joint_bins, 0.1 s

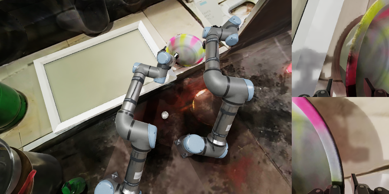R joints -126 -134 -51 -91 110 -17, 594 -784 179, 12 34 -93, -32 -88 -36, 19. L joints -133 -148 -36 -54 76 -69, 586 -499 200, 21 -53 -82, 31 -76 57, 51. Camera 73 1 1263, 31 -15 -94, -44 -90 0

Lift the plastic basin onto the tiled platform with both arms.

128 128 128 128 128 128 0 128 129 127 128 128 128 149
